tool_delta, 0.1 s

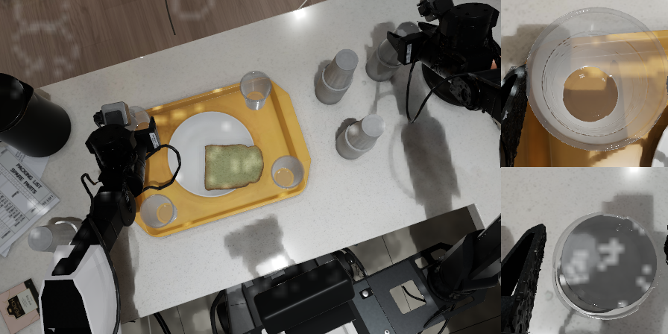R 318 699 398, -23 64 74, 95 -1 30, 62. L -247 767 225, -16 64 75, 98 1 20, 70. Camera 865, 0 99 17, 100 0 0

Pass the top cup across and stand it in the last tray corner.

R496500505500500500494 L497497502501500499517
